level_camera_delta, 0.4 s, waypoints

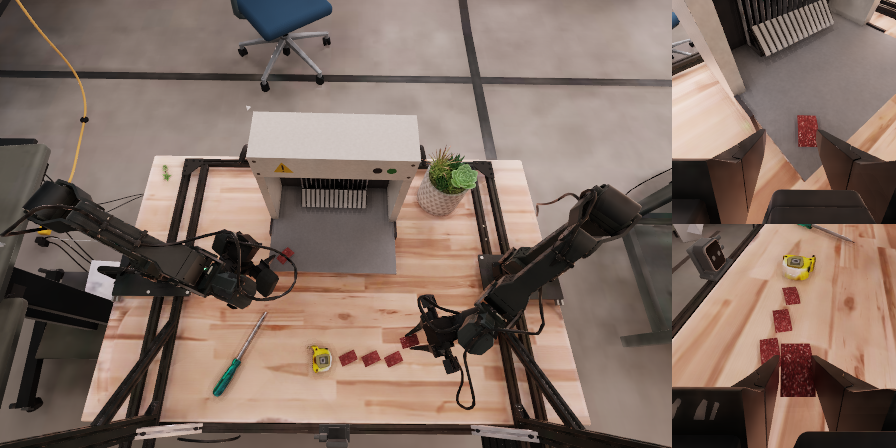R 191 860 81, -74 64 -19, -25 0 97, 25. L -172 801 283, 50 64 59, 76 0 -65, 42. Camera 932, 1 91 41, 100 -1 0

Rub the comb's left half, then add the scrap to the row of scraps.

R518513480500489500475 L518509499500500500499
